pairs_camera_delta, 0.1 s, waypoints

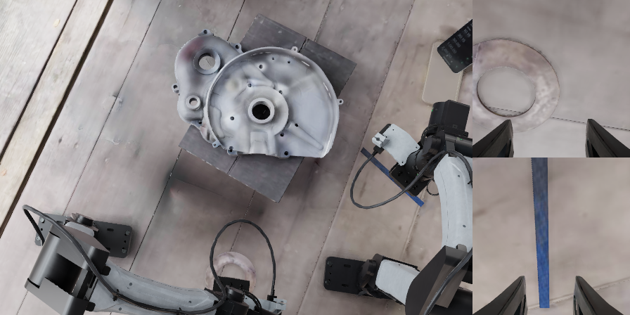R 353 31 1012, 0 16 99, 69 -71 11, 35. L -13 289 965, 2 19 98, -14 97 -19, 52. Camera 1066, 0 -15 -99

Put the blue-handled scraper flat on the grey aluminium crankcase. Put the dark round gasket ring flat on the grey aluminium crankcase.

R: position x=+0 y=-2 z=-4 rotation rx=+0.5 ry=-0.6 rz=-0.2 grip=-1 | L: position x=-6 y=-2 z=+12 rotation rx=+2.4 ry=-1.7 rz=+1.0 grip=-1
